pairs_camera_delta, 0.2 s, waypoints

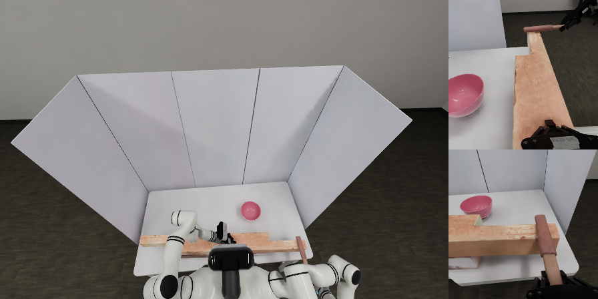R 479 682 1083, -3 -6 100, 100 -2 2, 24. L 63 585 1170, 71 45 55, 3 75 -66, 0. Camera 1421, 1 -66 -75

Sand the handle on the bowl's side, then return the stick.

R: position x=-35 y=+0 z=+0 rotation rx=+1.2 ry=+0.2 rz=+0.4 grip=-24 | L: position x=-2 y=+1 z=+1 rotation rx=+0.0 ry=-1.0 rz=+0.7
